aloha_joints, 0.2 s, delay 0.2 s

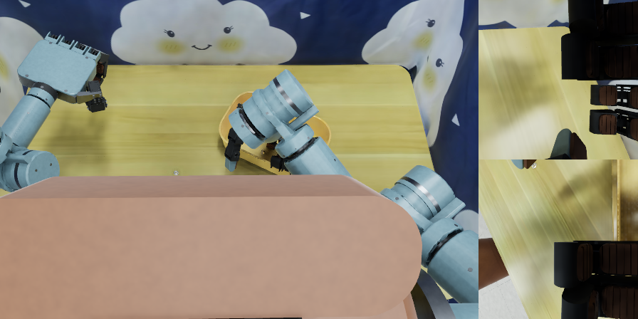R joints 153 -117 -119 -49 -21 103 57, 376 -58 82, -63 42 -65, -26 68 69, 143, tips -78 -43 123, -126 -205 90, -99 -215 89, -14 -81 61, 5 -92 52. L joints -31 106 -117 120 -13 -88 31, 508 274 167, 2 15 -99, 100 9 4, 21, tips -72 82 101, -70 109 105, -48 122 106, -12 82 60, 8 91 52. Camera 8 -14 846, 44 -2 -90, -1 -100 1
[-0.546, 1.847, -2.042, 2.102, -0.231, -1.529, 0.534, 0.14, -0.072, 0.082, 0.101, -0.070, 0.109, 0.105, -0.048, 0.122, 0.106, -0.012, 0.082, 0.060, 0.008, 0.091, 0.052, 2.674, -2.049, -2.071, -0.862, -0.358, 1.803, 0.996, 0.99, -0.078, -0.043, 0.123, -0.126, -0.205, 0.090, -0.099, -0.215, 0.089, -0.014, -0.081, 0.061, 0.005, -0.092, 0.052]

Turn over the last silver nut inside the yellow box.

[-0.546, 1.847, -2.042, 2.102, -0.231, -1.529, 0.534, 0.15, -0.072, 0.082, 0.100, -0.070, 0.109, 0.105, -0.048, 0.122, 0.106, -0.012, 0.082, 0.060, 0.008, 0.091, 0.052, 2.666, -2.057, -2.075, -0.873, -0.364, 1.811, 1.007, 1.00, -0.077, -0.044, 0.123, -0.126, -0.205, 0.090, -0.099, -0.214, 0.089, -0.014, -0.081, 0.062, 0.005, -0.092, 0.052]
